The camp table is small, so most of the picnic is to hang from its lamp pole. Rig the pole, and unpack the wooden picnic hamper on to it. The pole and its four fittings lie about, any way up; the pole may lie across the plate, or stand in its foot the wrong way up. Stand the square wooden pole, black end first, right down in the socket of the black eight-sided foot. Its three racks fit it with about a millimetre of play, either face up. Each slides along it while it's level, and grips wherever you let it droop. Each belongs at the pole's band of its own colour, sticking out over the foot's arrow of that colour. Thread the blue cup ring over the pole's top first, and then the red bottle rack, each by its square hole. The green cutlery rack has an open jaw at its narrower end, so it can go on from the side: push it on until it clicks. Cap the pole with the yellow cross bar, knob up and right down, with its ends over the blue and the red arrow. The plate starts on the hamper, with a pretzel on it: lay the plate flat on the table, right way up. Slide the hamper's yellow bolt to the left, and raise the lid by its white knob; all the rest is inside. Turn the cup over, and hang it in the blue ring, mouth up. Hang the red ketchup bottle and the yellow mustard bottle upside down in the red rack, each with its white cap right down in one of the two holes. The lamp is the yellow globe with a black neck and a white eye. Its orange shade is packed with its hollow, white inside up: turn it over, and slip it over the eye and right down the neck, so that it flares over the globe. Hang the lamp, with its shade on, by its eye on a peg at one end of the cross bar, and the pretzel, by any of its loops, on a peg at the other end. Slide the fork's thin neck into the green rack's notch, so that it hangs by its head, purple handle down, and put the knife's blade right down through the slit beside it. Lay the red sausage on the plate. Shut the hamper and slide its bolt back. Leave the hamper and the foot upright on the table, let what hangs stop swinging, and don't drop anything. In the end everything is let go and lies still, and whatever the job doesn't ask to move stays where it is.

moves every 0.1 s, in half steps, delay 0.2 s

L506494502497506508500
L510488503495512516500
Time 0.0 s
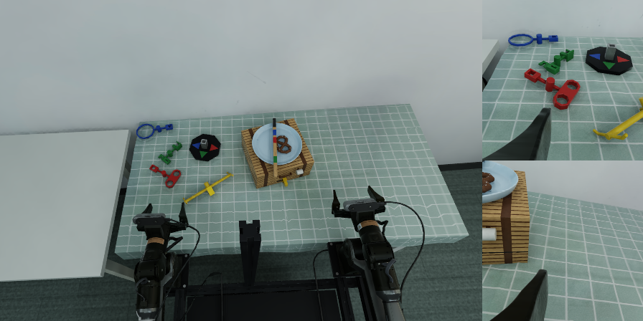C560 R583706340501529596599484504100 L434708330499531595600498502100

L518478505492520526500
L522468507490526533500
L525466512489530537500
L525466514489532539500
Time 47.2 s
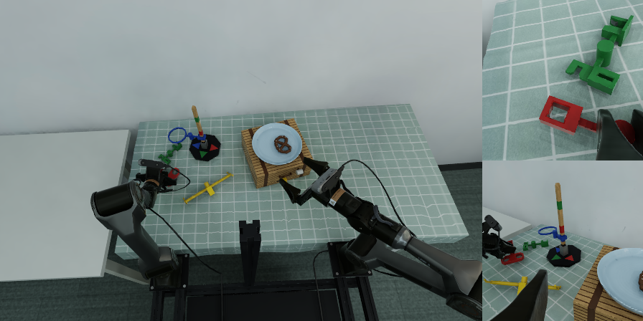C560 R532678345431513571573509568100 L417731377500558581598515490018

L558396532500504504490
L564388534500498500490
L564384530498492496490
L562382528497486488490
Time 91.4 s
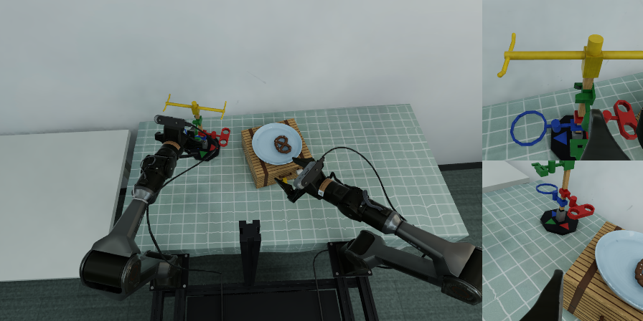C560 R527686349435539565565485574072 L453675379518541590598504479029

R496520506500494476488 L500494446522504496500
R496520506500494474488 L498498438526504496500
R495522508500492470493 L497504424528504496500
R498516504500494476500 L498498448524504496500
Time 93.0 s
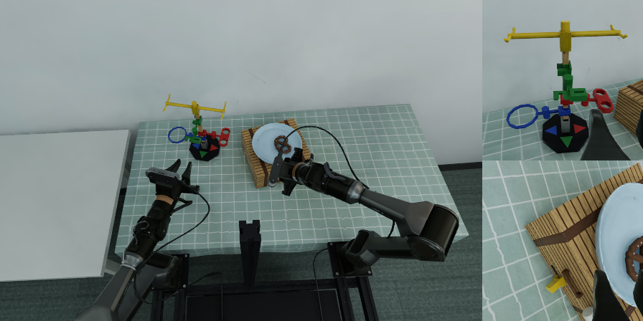C560 R527699358472577557524448582022 L452679353524515596597505475029

R511514511500494468500
R511512511500494470500
R511512511502494468500
R509510509502496474500
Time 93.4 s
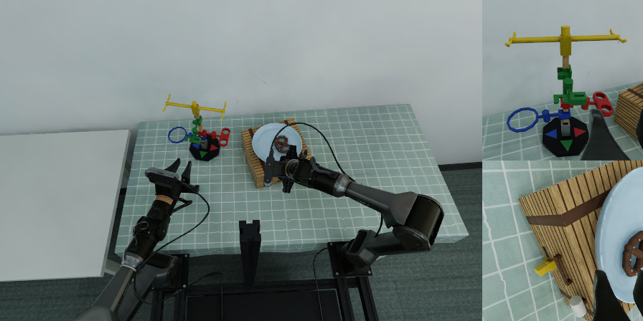C560 R528702361484581556512445583022 L452679353524514596597505475029

R509508509502496472500
R511508511500496470500
R511506509500496476500
R510502505501498484500
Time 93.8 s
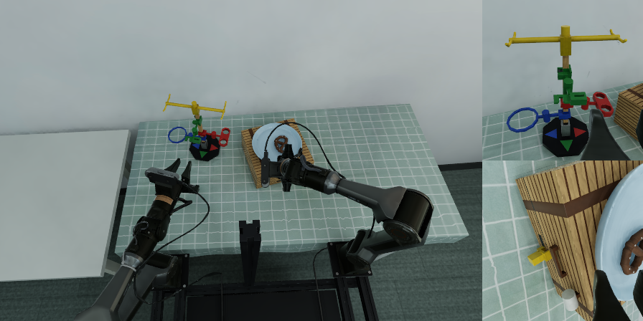C560 R528703362493582556502444583022 L452679353524514596597505475029

R508500501501500492500
R506498498
R504500498
hold
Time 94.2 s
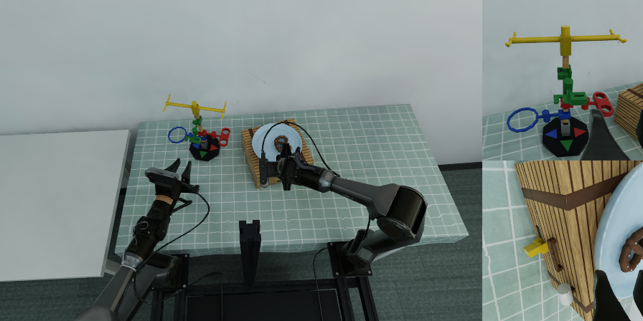C560 R529704363497583556498444583022 L452679353524514596597505475029

hold
hold
hold
hold
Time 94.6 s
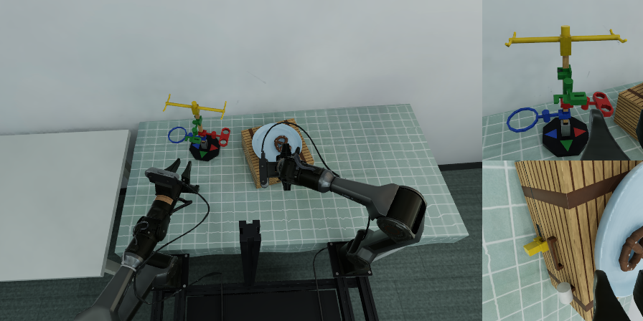C560 R529704363498583556497444583022 L452679353524514596597505475029

hold
R497518510
R497532518502500500500
R497530518
R499532518
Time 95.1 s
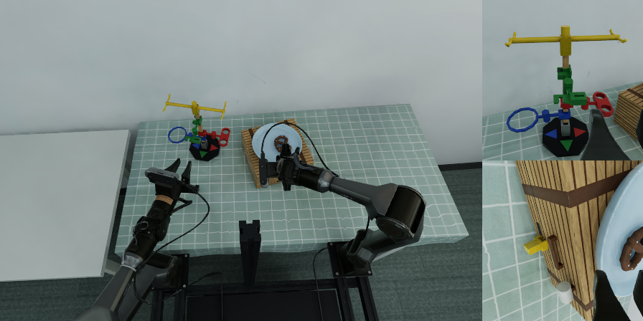C560 R529706364500583556496444583022 L452679353524514596597505475029

R499530518
R499530518
R499524514
R501520512
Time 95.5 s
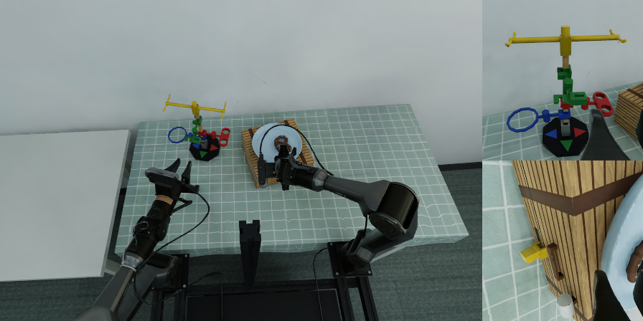C560 R529710366500582557496443582022 L452679353524514596597505475029

R501518510
R501520512
R501520512
R501520512
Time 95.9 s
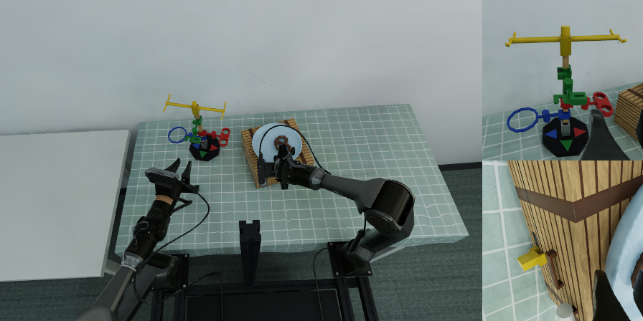C560 R529712368499582557496443582022 L452679353524514596597505475029

R501516508
R502510504
R502508500
R502506500
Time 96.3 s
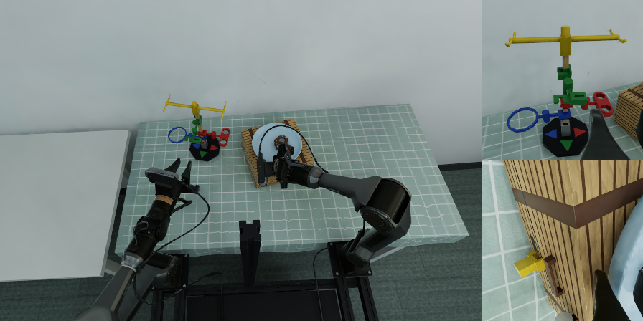C560 R529714369499582557496443582022 L452679353524514596597505475029

R502506500
R502506500
R502504500
hold
hold
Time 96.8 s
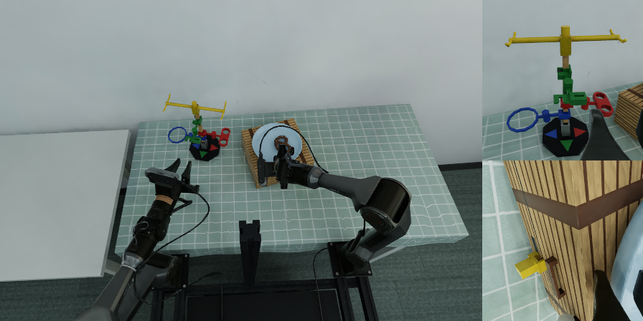C560 R529715369499582557496443582022 L452679353524514596597505475029

hold
hold
R500498500502500500478
R500498500502500500478
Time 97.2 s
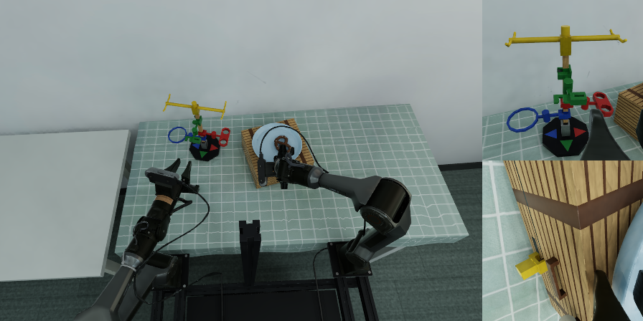C560 R529715369499582557497443582022 L452679353524514596597505475029

R500500500502500500491
R498500498500500500493
R498500498500500498493
R500500498500500498493
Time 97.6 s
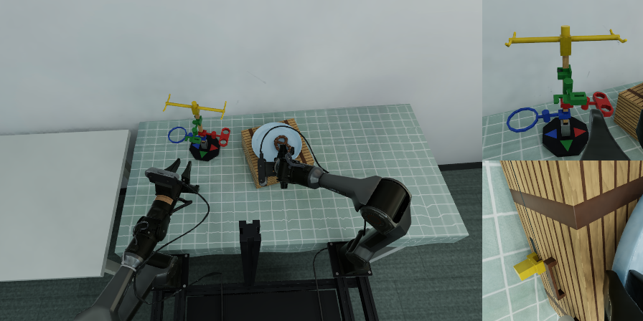C560 R529715370499582557498443582008 L452679353524514596597505475029

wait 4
R498480500
R498462498
R488452493500496500493
R479448487502494502493
R458458473502490504493
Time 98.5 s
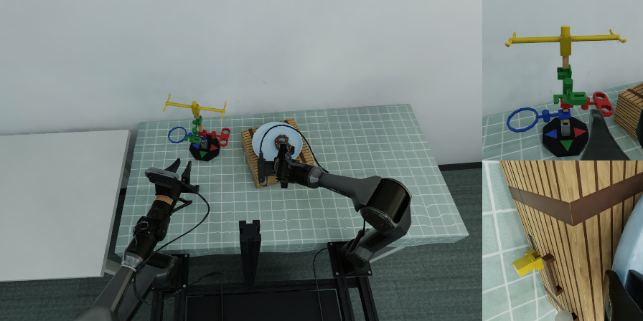C560 R529712369501582557497443582008 L452679353524514596597505475029

R444468462504488504493
R433478453504486504493
R427482451502486506493
R446486468502492504493
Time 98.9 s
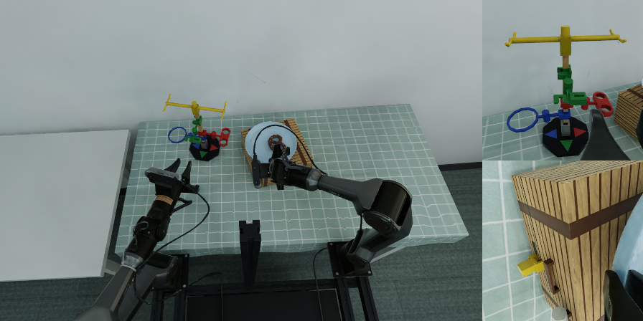C560 R521708364496582558491442581008 L452679353524514596597505475029

R446490470500492504493
R438494466500490502493
R450494473500492502493
R442496468500490504493
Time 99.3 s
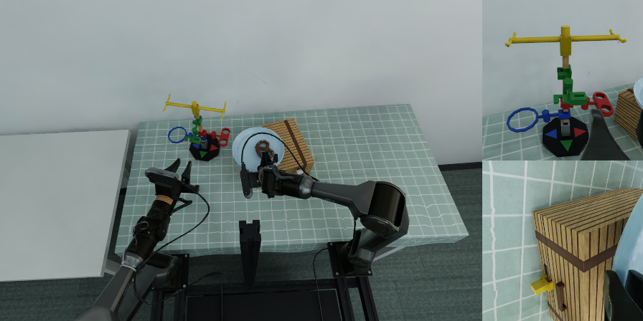C560 R512707358492581558486442580008 L452679353524514596597505475029

R436498466498488504493
R450498475498492502493
R444506468498488502493
R438512464498482500493
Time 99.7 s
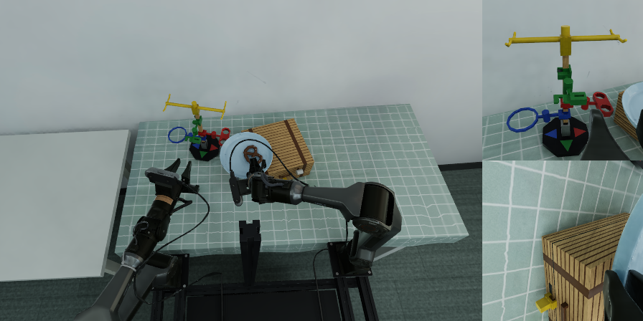C560 R502708352487581557481442579008 L452679353524514596597505475029

R450510471498486500493
R448520468498482500493
R446532466498478498493
R454526473498480500493
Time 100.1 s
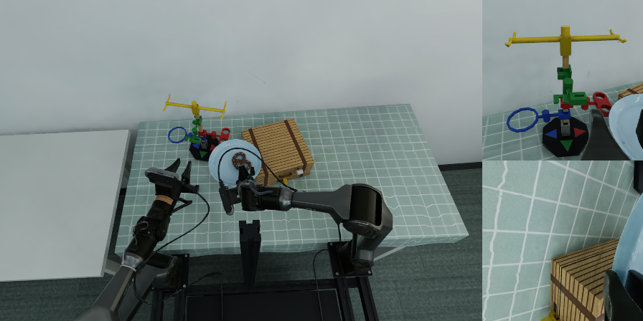C560 R495711347485582555474443578008 L452679353524514596597505475029

R458538475500478502493
R460550473500476504493
R469542480500482504493
R479548483498486504493
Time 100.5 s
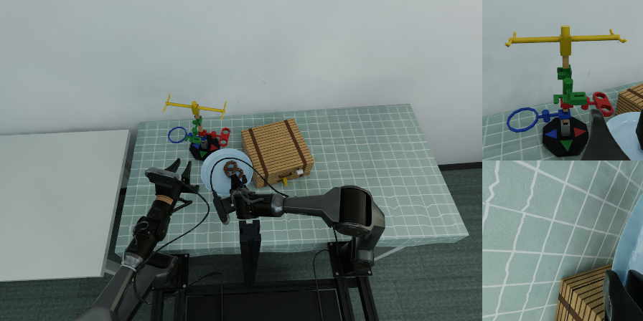C560 R490718343481583553464444575008 L452679353524514596597505475029

R485544485498488506493
R487546485497488508493
R487534489498490506493
R489528489498492506493
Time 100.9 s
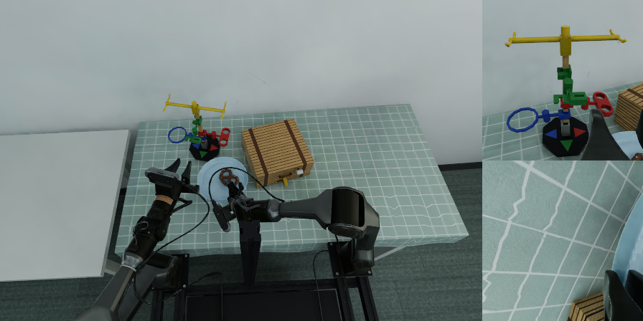C560 R488727341477583550459445573008 L452679353524514596597505475029

R491522491498494506493
R493522491498496506493
R493520491498496506493
R492516493498496506493
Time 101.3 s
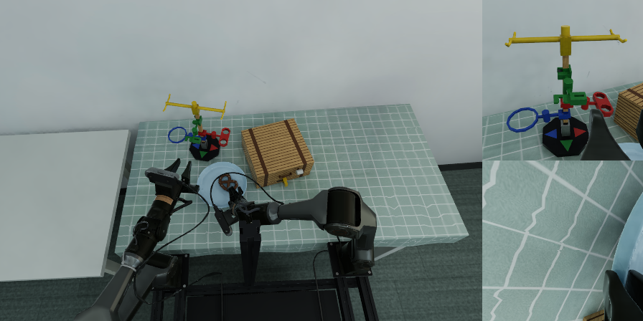C560 R488731339474583549458445572008 L452679353524514596597505475029

R492514493498496506493
R492514493498496504493
R494514494498496504493
R494510496
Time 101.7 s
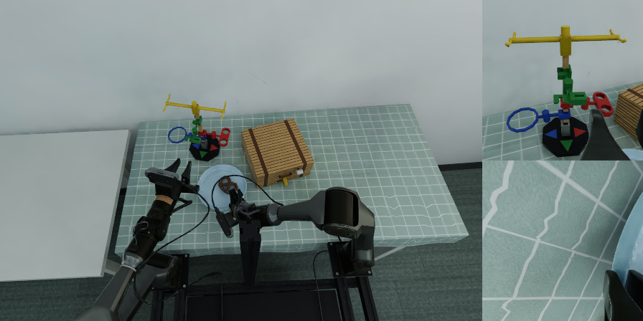C560 R488734339473583548458445572008 L452679353524514596597505475029

R494504496
R494500498
R494498498
R494498498
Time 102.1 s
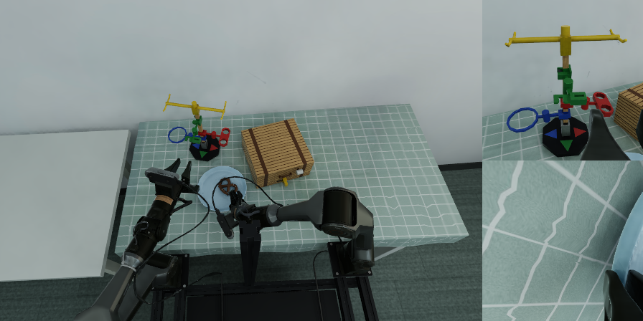C560 R488736338472583548457445572008 L452679353524514596597505475029

R494498498
R494498498
R496498500
hold
hold
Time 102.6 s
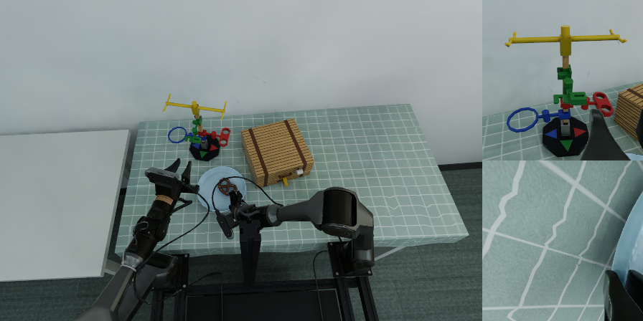C560 R487736338471583547457445572008 L452679353524514596597505475029

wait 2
R500508500
R500516502
R500516502
R504520502
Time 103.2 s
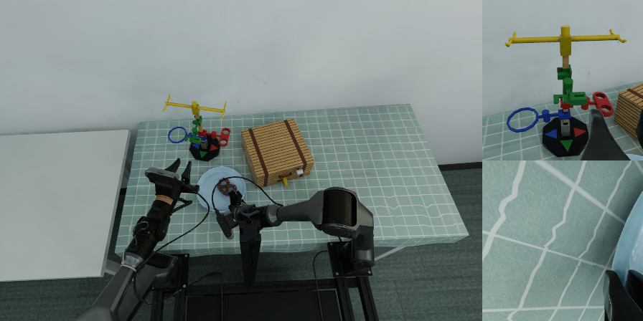C560 R487736338470583547458444572008 L452679353524514596597505475029

R504520502
R504520502
R506520502
R506522502498500500493
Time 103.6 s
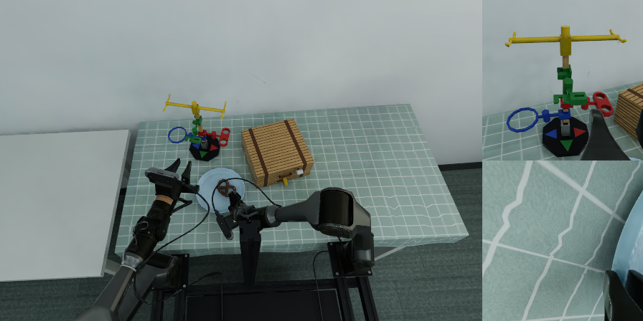C560 R487739338470583547457444571008 L452679353524514596597505475029

R506522504
R506516504
R508510507
R508506505
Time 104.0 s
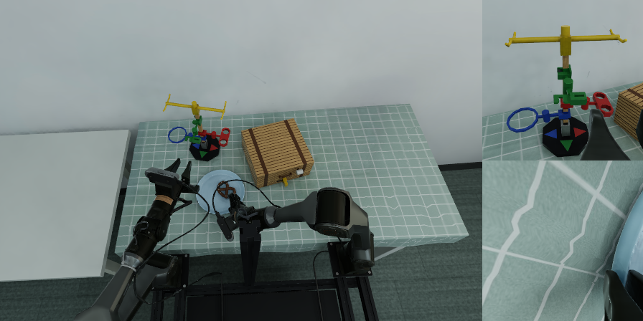C560 R487741338469583546457445572008 L452679353524514596597505475029

R508506505
R508506505
R508506505
R508506505
R506506502
R506504502
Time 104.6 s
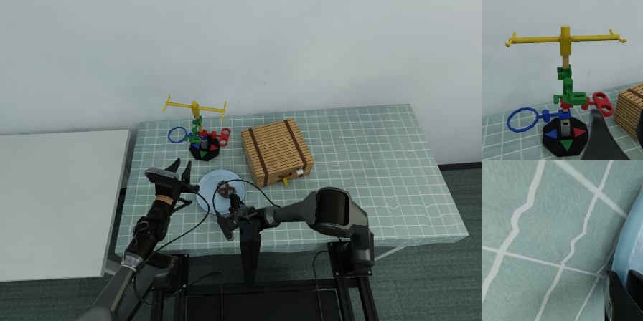C560 R487741338469583546457445571007 L452679353524514596597505475029

R506504502
R506504502
R504504502
R504504502
R504504500
R504504500
R504504500
R502504500
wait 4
R502502500500500500515
R502502500500500500515
R502502500500500500512
R496498496
